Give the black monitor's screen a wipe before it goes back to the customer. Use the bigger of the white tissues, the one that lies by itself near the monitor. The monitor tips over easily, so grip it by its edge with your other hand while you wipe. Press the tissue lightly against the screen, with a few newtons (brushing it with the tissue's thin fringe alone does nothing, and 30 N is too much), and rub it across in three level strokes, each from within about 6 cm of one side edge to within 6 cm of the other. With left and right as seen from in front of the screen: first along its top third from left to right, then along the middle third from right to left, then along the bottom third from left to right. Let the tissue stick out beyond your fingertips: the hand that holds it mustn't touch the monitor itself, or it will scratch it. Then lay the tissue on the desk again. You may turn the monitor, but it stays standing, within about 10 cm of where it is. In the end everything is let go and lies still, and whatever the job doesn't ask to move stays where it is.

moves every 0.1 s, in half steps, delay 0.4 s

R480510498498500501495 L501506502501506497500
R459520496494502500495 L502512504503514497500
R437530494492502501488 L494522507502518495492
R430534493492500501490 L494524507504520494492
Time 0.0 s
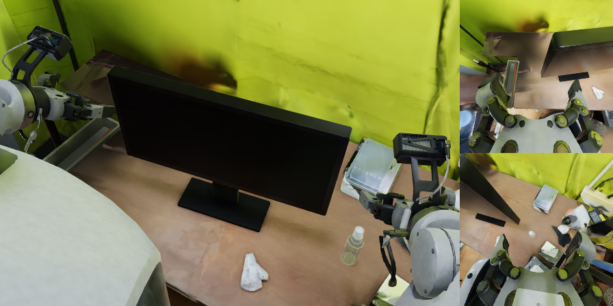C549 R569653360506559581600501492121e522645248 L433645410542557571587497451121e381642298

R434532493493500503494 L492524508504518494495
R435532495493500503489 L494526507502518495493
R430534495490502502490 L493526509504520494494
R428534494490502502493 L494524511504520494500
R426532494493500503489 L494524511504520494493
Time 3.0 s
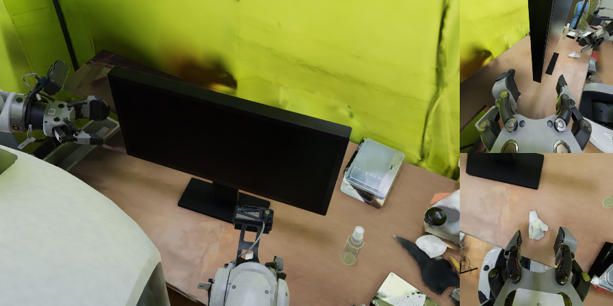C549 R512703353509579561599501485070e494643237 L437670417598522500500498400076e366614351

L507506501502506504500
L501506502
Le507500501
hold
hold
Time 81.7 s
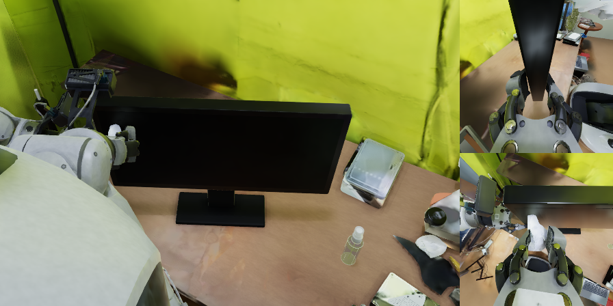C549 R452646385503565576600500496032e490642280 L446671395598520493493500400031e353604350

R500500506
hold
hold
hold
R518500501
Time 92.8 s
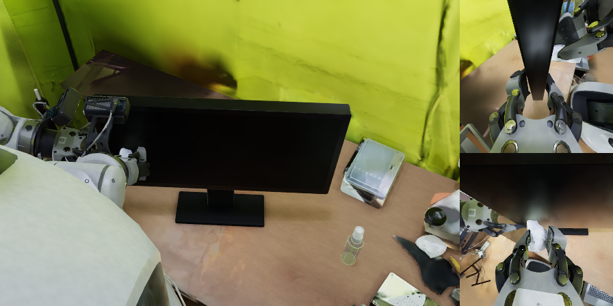C549 R453662388503564576600500495032e492644276 L446671396598521494494501400031e353604350

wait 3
R496500502
R494500502
R496500502
hold
R502500490
R503500477e515506489
R509526475e519508479
R514558477
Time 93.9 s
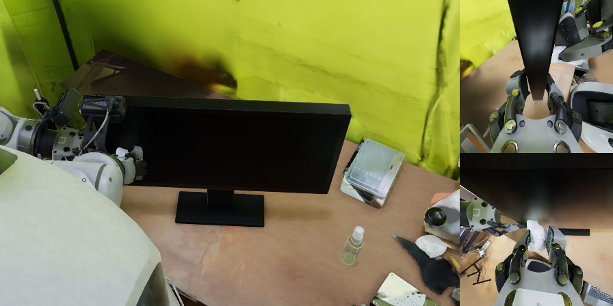C549 R452662388502565576600501496032e492644276 L446671396598521494494501400031e353604350

R512574482
R510574487495502498500
R507564491495502498500
R508550492
R508542499
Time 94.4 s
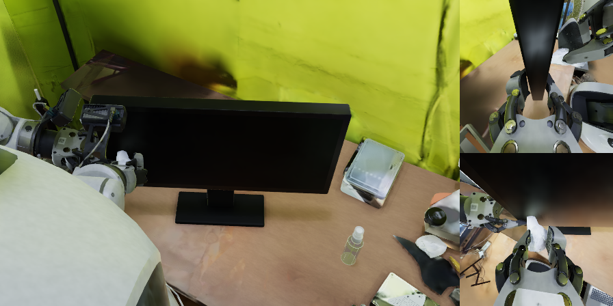C549 R452666385502563578600501497032e495645273 L446671396598521494493500400031e352604350

R508536503
R506532504
R504524505
R505516502
R506512504
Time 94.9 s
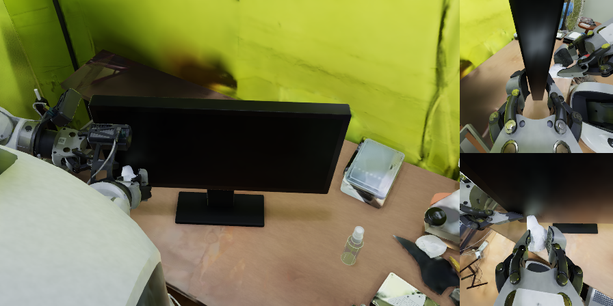C549 R453676385503563577600501496032e495645271 L446671396598521494493500400031e352604350

R506508508
R505506511
R505506511
R505506507
R506502504
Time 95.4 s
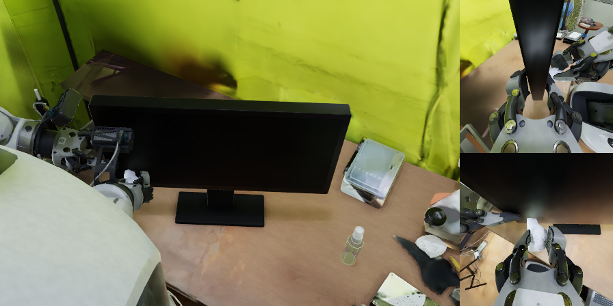C549 R453678387503564577600501496032e494645272 L446671396598521494493500400031e352604350

R506502504
R506502504
R506500504
R508500503
R508500503
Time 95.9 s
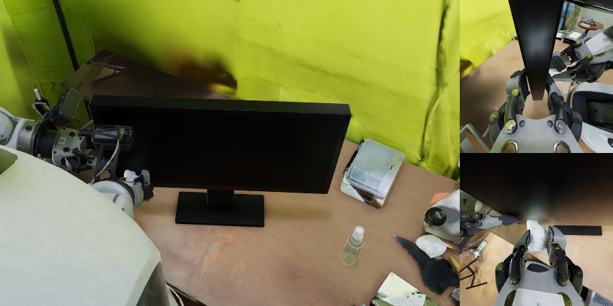C549 R452679388502565576600501496032e495645273 L446671396598521494493500400031e352604350

R506500504
R506500504
R508500503
R508500503
R506500504
R508500503
R525500502
R542500502
R569502499
R588504498
R582506498
R581504501
R587504500
R591504499
R595502499500506496500
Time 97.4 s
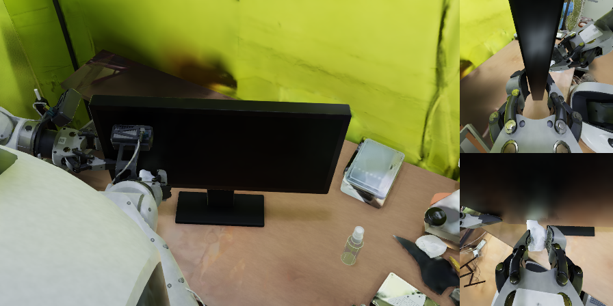C549 R464679387500565576600502498032e502646270 L446671396598521494493501400031e353604350

R595502499
R591502500
R593500500
R595500499
R593500500503504497500
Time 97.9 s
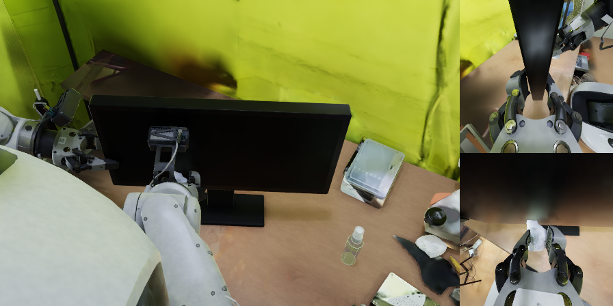C549 R479679386500565576600502498032e511647266 L446671396598521494493501400031e353604350

R593500500
R596498501501506497500e527496482
R594498501500506496500e522496486
R594496501503506497500
R598496500503506497500
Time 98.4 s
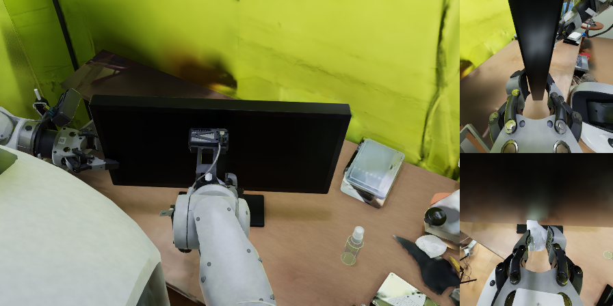C549 R496679385500565576600502499032e520646262 L446671396598521494493501400031e353604350

R596496501502506495500
R594496501500506496500
R596496501501506497500
R592496502503506497500
R588494502502504495500
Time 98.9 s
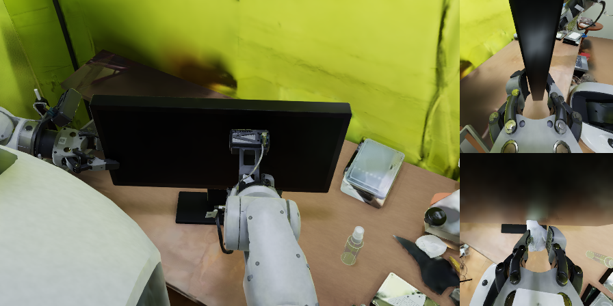C549 R514679385500565576600502498032e526644259 L446671396598521493493500400031e353604350

R577496502
R569494503501506497500
R557494502501506497500
R546494502
R540494503
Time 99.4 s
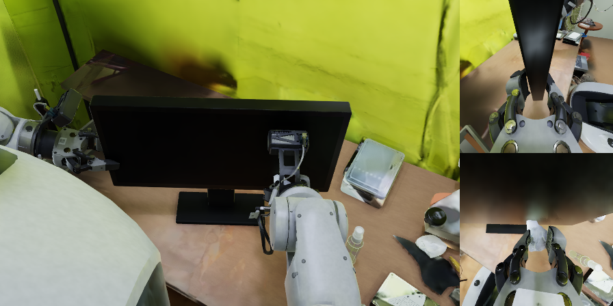C549 R530680385500565576600501498032e532642257 L446671395598521493493500400031e353604350

R538494503
R538494501
R536494502
R533496501
R531496502
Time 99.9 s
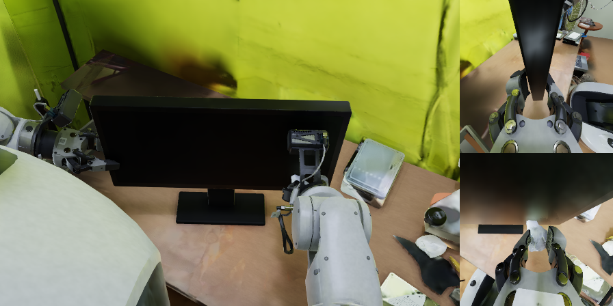C549 R537680385501565576600501497032e535641257 L446671395598521493493500400031e353604350

R529496503
R525494502
R520494502
R518494501
R518494501
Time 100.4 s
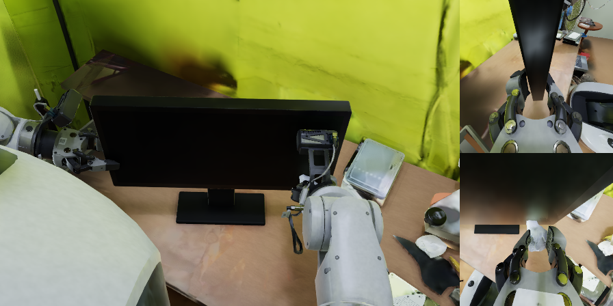C549 R540680385501565576600501497032e536640257 L446671395598521493493500400031e353604350

R516496502
R516496502
R516496502
R516496502
R515496500
R515496500
R515496500
R515496500
R515496500
R512496477
R510496452
R491510432496502500500 L498500501500500500514
R475522426491504499500 L500500500499500498506
R470522434491504499500
R460524447487504501500 L501504493498502501533
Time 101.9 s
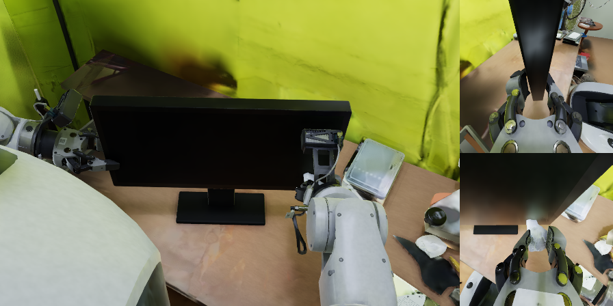C549 R542677382503563577600501496032e536640254 L446671395598521493493501400031e353604350

R448528455486506502500 L500504496498502501534
R440526460488506503500 L500502496498502501524
R435530460486506504500 L500502496498500501507
R435530460484506503500 L501502497
R435528465486506502500
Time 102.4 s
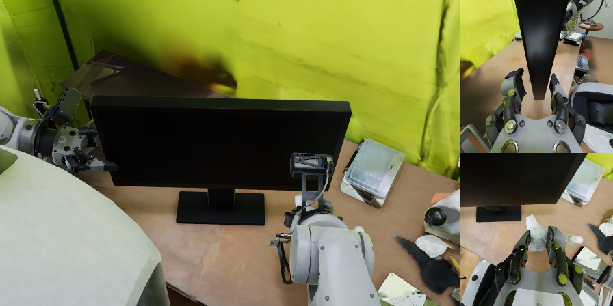C549 R534681369506569573600500492032e533640244 L446670396598520494493501400065e353604350

R443538468488506503500 L485502500
R445552467488506503500 L472502501
R454556467486504502500 L466502501
R468566476490502502500 L466502501
R487574486e471504493 L463502500e492488501
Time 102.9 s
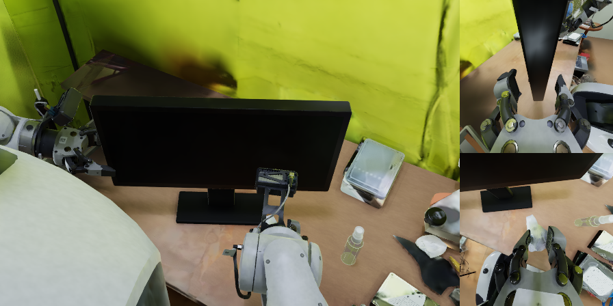C549 R519686361509575565599501486032e527642242 L446670396598520493493500400072e352604350

R495578483e473504492 L463504500
R498550486 L477502503
R502542488 L477500503
R503542492 L473498503
R504544490 L469502504
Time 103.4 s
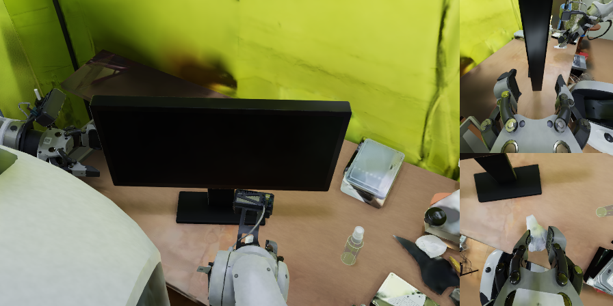C549 R512701358509578562599501484032e521643241 L437671396598520493493500400072e350602350

R503536492 L475502502
R504528494 L478502500
R502520495 L481502501
R502518495 L483502501
R502518495 L485502500
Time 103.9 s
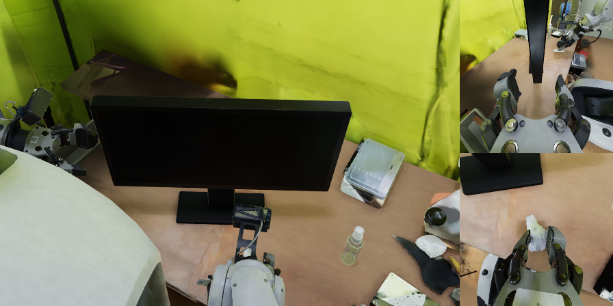C549 R512709357510578561599501484032e518644242 L431670396598520493493500400072e349601349

R503518492 L485502500
R501518493 L483502501
R501514493 L487502501
R501510493498500501535 L494502500
R502506495498500501535
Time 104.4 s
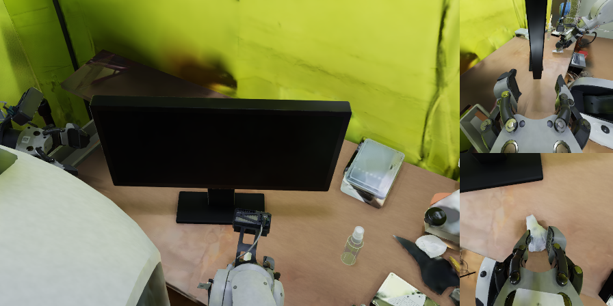C549 R512712357510578561599501484032e518644242 L428670396598520493493500400072e348600349

R503508492497500499525
R505508491497500499506
R505508491
R504506494
R502506495
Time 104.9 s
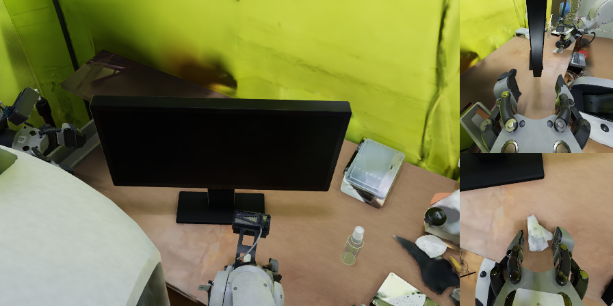C549 R511713358509578562599501484066e517644242 L427671397598521493493500400072e348600349

R501504497
R501502497
hold
hold
hold
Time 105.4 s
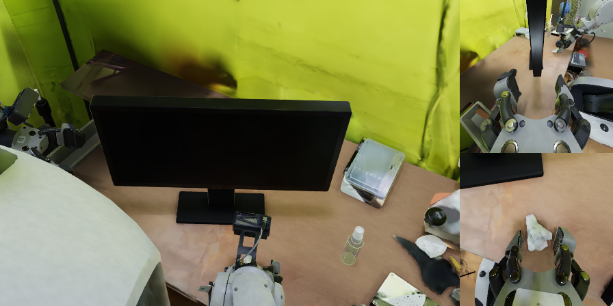C549 R512714357509579561599501484066e518644242 L426671396598521493493500400072e348600348

R500480500
R500460500
R499434498
R500420494
R500416489
R499418483
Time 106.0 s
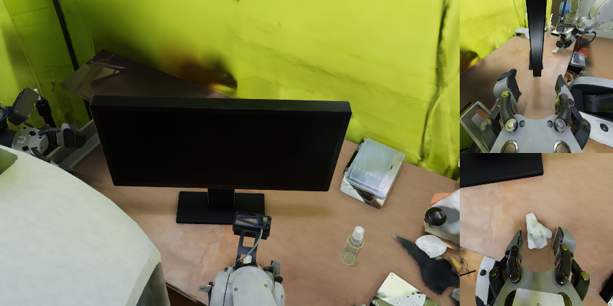C549 R512710356509579560599501484066e518644241 L426671396598521493493500400072e348600348

R499432483
R499444487
R500470494
R500488500
hold
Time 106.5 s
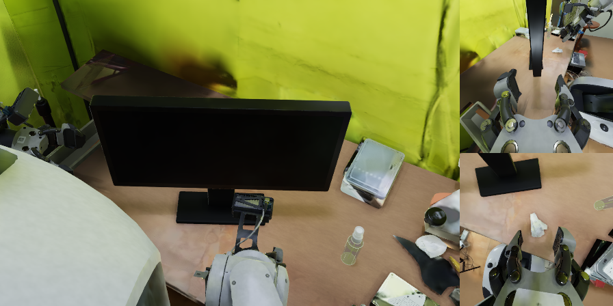C549 R511692353509579560599501484066e521642238 L426671396598521493493500400072e348600348

hold
hold
hold
hold
hold
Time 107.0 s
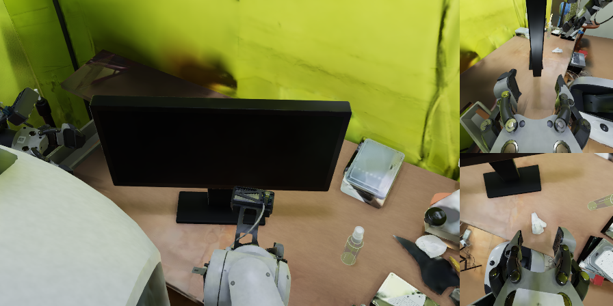C549 R511688352509579561599501484066e522642237 L426671396598521493493500400072e348600348

hold
hold
hold
hold
hold
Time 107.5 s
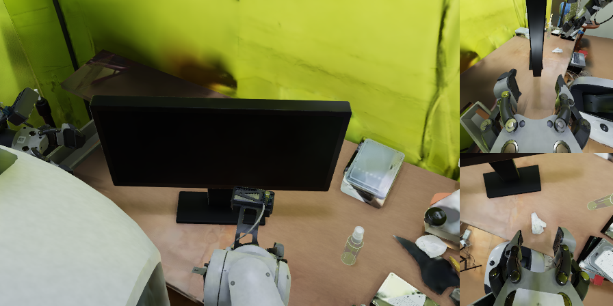C549 R511688352509579561599501484066e522642237 L426671396598521493493500400072e348600348

hold
hold
hold
hold
hold
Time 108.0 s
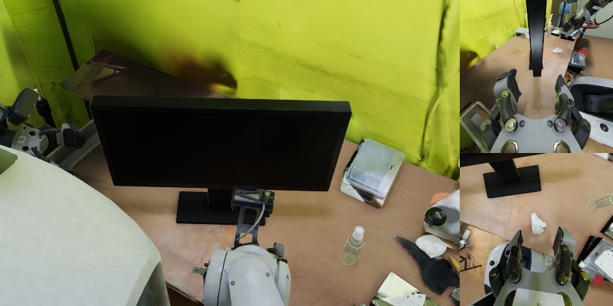C549 R511688352509579561599501484066e522642237 L426671396598521493493500400072e348600348

done
